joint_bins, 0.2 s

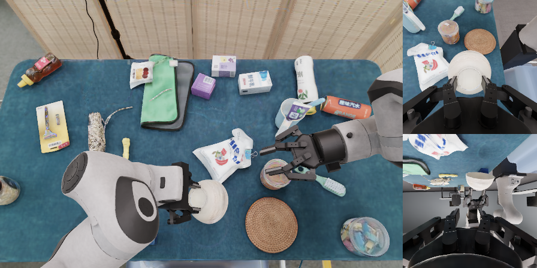R joints 7 14 -32 -133 57 78 -17, 398 -196 236, -17 95 -25, -99 -16 4, 38. L joints -14 -11 -17 -158 -70 146 73, 326 -16 158, -2 -55 -83, -100 1 1, 48. Camera 233 -33 834, 37 0 -93, -1 -100 0

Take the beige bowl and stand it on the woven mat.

128 138 134 129 140 121 122 116 132 128 148 125 100 95 169 24
